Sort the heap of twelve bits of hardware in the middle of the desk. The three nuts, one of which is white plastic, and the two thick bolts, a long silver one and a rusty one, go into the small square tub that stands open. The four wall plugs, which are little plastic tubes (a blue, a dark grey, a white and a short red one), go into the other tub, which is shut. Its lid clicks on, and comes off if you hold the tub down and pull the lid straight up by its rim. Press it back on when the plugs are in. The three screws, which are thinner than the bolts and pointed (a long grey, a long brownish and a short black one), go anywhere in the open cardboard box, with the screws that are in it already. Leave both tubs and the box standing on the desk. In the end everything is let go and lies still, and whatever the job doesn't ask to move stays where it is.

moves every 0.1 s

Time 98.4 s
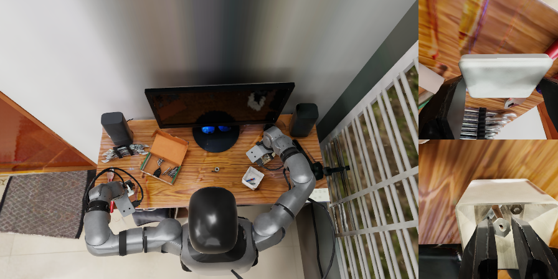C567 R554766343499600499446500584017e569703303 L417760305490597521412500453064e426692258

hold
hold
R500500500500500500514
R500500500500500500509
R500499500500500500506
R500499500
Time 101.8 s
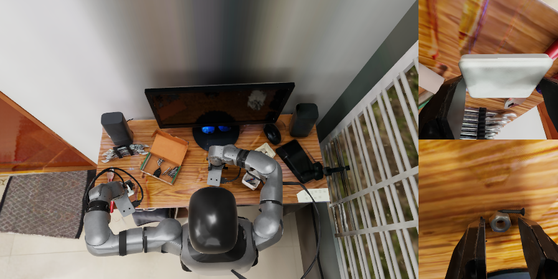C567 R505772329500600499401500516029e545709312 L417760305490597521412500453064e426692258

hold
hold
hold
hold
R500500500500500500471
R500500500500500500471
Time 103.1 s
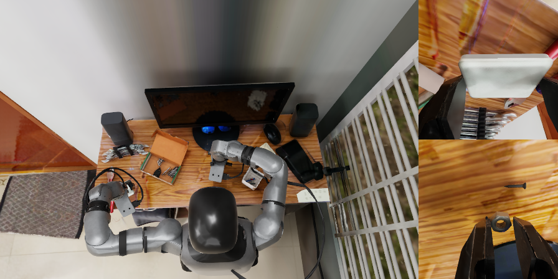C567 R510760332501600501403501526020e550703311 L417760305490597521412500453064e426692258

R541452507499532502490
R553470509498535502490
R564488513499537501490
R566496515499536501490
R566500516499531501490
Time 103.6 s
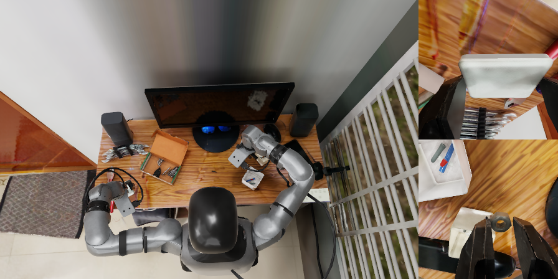C567 R537750338501600499431501572020e566696304 L417760305490597521412500453064e426692258

R565501518500527501490
R547508514500515501490
R530514510501506501490
R514520505
R507523503
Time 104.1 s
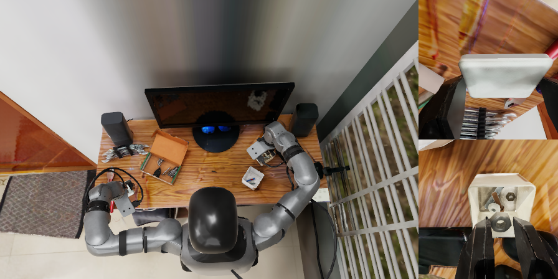C567 R553756343499600499445501584020e570699301 L417760305490597521412500453064e426692258

R502524502
R502524502
R503519501
R503514501
R502507501
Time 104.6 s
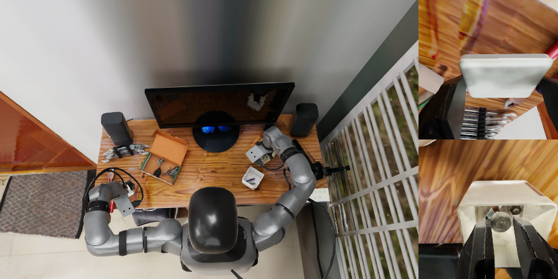C567 R553765343499600499445500584020e569703302 L417760305490597521412500453064e426692258

R502503500
R502500500
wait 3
R502500500
hold
R501500500500500500514
R501500500500500500507
hold
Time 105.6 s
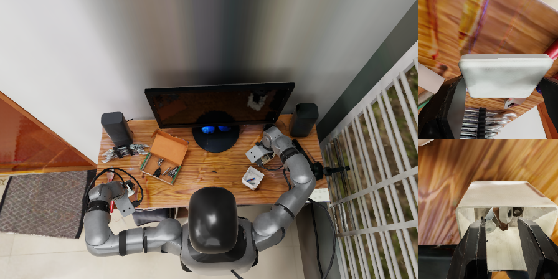C567 R553766343499600499445500583027e569703302 L417760305490597521412500453064e426692258

R502499500
R502482500
R501465500
R478455495500508505500
R454456488499515510500
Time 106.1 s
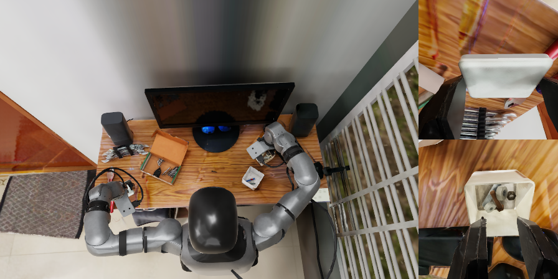C567 R551754343498600501450498586027e570699302 L417760305490597521412500453064e426692258

R433475480498522513500
R423492477497525515500
R420507475497527515500
R421511477498528515500
R432521479498526512500
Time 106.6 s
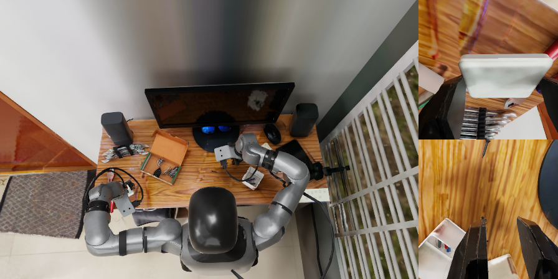C567 R517754332476597500484496599027e563701306 L417760305490597521412500453064e426692258

R442529482499523510500
R461526490500515506500e472542505
R475520497502509503500e479530501
R489508505504505501500
R495501504503502500500
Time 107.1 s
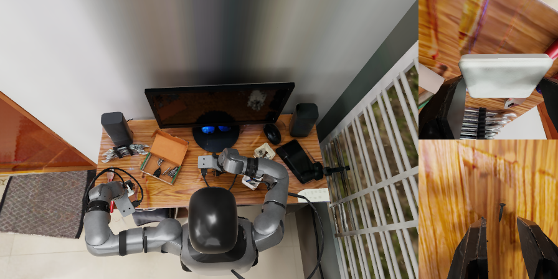C567 R503765326471596503502497600027e552715309 L417760305490597521412500453064e426692258

R499498503
R498498501
R497498501
R497498501
R497498501
R497498501
R497498500
R498498501
R498498501
R498498500
R498498500
R498505501500499501488
R497512501501499501488
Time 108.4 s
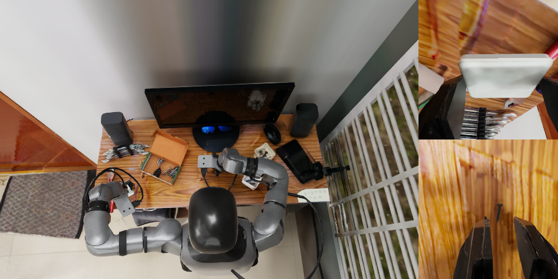C567 R502766327471596504502497600019e552716309 L417760305490597521412500453064e426692258

R498517501500499501494
R498517500
R499513501
R498510500
R499505500
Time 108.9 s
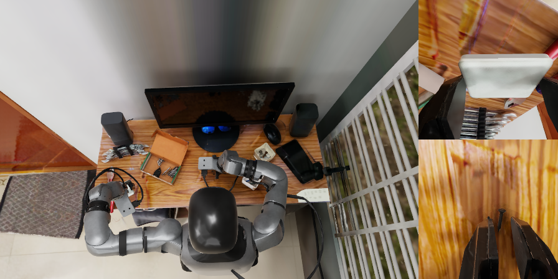C567 R502772327470595503502497600016e552719307 L417760305490597521412500453064e426692258

R498502499
R498501499
hold
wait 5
R500499499501500500485
R500499499500500500485
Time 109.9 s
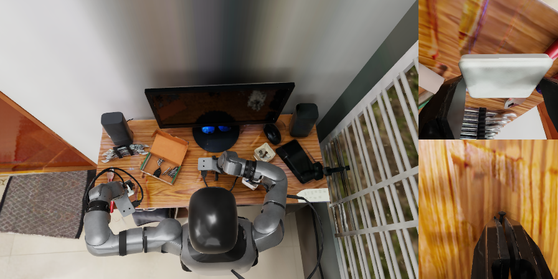C567 R502772327470595504502496600004e552719307 L417760305490597521412500453064e426692258

hold
hold
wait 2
R499481501501499499498
R499462501502496499498
R481446498507484497498
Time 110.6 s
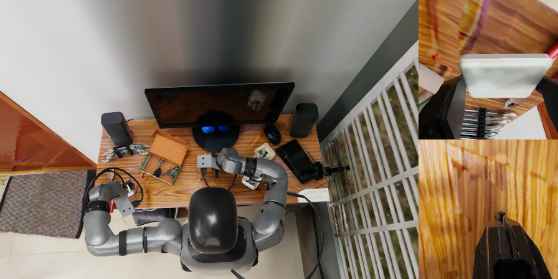C567 R501763328471595507498492600003e549714309 L417760305490597521412500453064e426692258

R465442494511473495498
R443463491516463493498
R432487491517460491498
R424502496518460491498
R425504504520464492498
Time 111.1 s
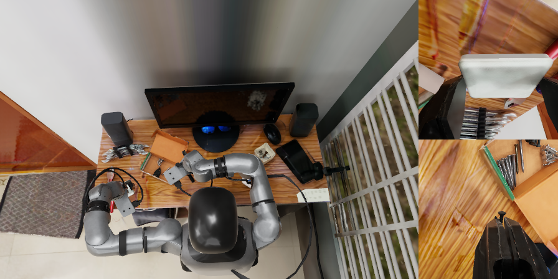C567 R471750322473595513441473576003e527700310 L417760305490597521412500453064e426692258

R442524510515474494498
R458541515511483496498
R481542519507494498498
R494534519505499499498
R503518517504501499498
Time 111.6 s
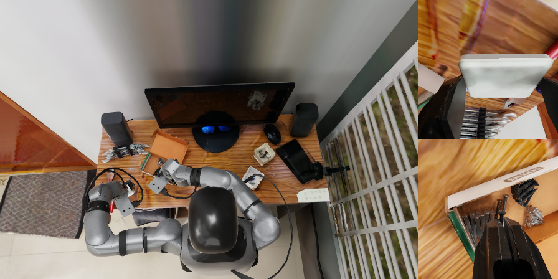C567 R455765323472594517426467558003e510708300 L417760305490597521412500453064e426692258

R503508510
R503502507
R503502504
R503502503
R503502503
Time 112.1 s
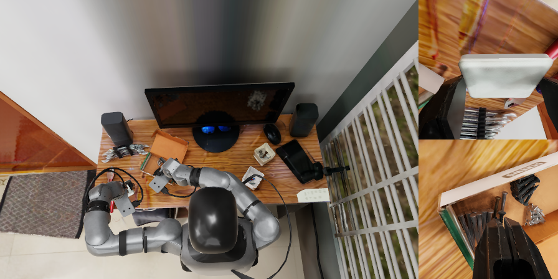C567 R455766324472594519425466557003e509709300 L417760305490597521412500453064e426692258

R503501504
R503501504
R503502504
R503502503
R503502503
R503502503
R503502504
R503501504501501499516
R503501503501501499516
R506485500501501499511
R509468498
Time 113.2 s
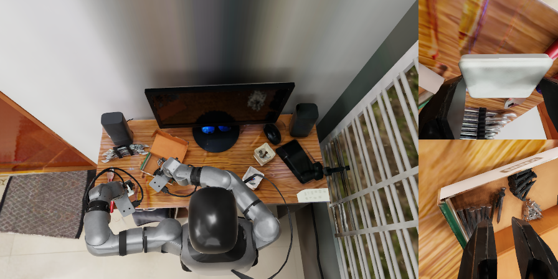C567 R456762325472594521426465557017e512707302 L417760305490597521412500453064e426692258

R526456496
R542455493
R561471497497502498500 L516497506501503500490
R568487496495504498500 L532494513502506500490
R574497500493508497500 L556489522503512499490
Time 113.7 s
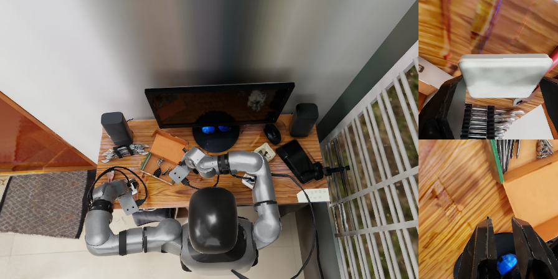C567 R481748329476595520430468564017e534695311 L423759307489597522409499458064e426693260

R575498502493511496500 L571486527503516498490
R574497503492513496500e559500491 L578485526504520498490
R575497505492514495500e556502485 L580486523504521498490
R575495508493515495500 L580488519505523499490
R575493510493515495500 L580489517505523499490
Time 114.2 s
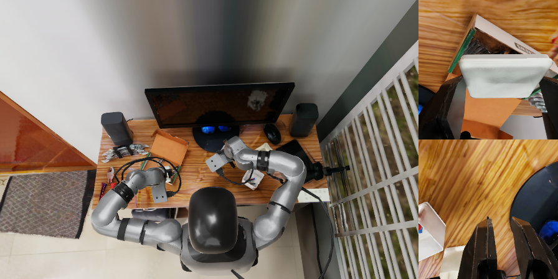C567 R517746333487598513446482582017e561693307 L457754319499596530401502490064e428698275

R576495509492516496500 L579491511505524499490e519526551
R576496510491516496500 L579493508505523499490e528529552
R577497510491516496500 L581493506507523498490
R578496511492515496500 L580492505508523499490
R576496511494513496500 L577497499507522500490
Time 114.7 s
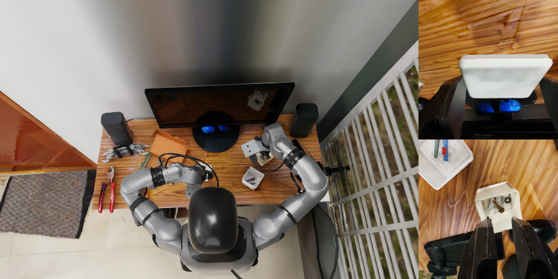C567 R551744339495600504467495594017e574692297 L496753321514593533405504531064e443709298

R571496510495511496500 L573501495506520501490
R556497507496508497500 L572504487506518500490
R543498505497507498500 L571506482506516500490
R524500502498504499500 L567505489505510500490
R512500500 L564503498504506500490e563489500
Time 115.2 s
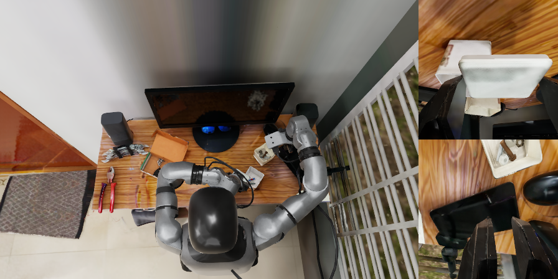C567 R569743343499600500476499597017e575693296 L529756314524592532417502555064e471712308

R505501499 L547501509503501500490e547485496
R503501499 L533500513
R503501499 L517500509
R503501499 L508498504
R503501499 L502497500
